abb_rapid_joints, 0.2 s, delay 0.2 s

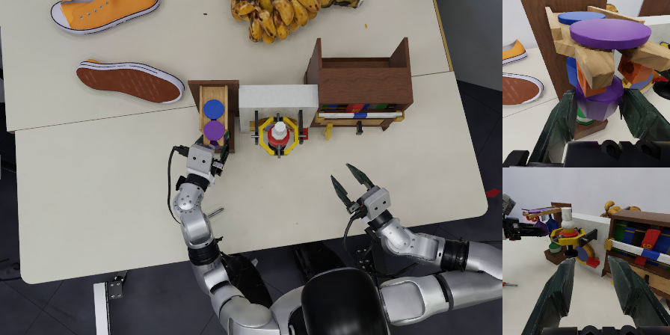R joints -2 -93 23 -59 67 -14 -38, 263 -105 205, 91 41 -9, 41 -91 0, 38. L joints -39 24 14 -9 -6 54 -42, 409 140 154, 82 -50 -27, -52 -85 2, 44. Camera 140 118 1106, 19 -4 -98, -21 -98 0
T_ROB_R: MoveAbsJ [-2.3,-92.6,23.1,-58.9,66.8,-14.3,-37.5], vmax, fine, tool0;
T_ROB_R: g_MoveTo 38.2;
T_ROB_L: MoveAbsJ [-38.7,23.6,14.4,-8.6,-5.8,54.3,-41.6], vmax, fine, tool0;
T_ROB_L: g_MoveTo 44.3;

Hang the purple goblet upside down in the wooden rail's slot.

T_ROB_R: g_MoveTo 39.1;
T_ROB_L: MoveAbsJ [-39.1,23.5,14.0,-7.2,-5.5,52.6,-41.4], vmax, fine, tool0;
T_ROB_L: g_MoveTo 57.5;
